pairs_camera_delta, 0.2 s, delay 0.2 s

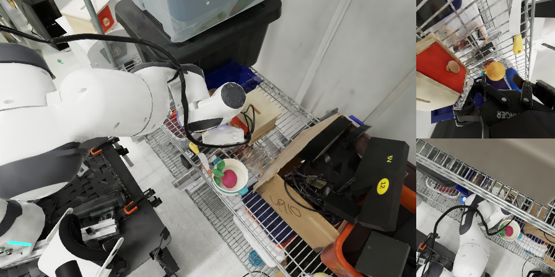R -5 -57 944, -20 15 97, -97 14 -22, 78. Camera 855, 0 -51 -86

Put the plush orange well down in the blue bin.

position x=+0 y=+7 z=+33 rotation rx=-1.1 ry=-0.3 rz=-1.9 grip=+1
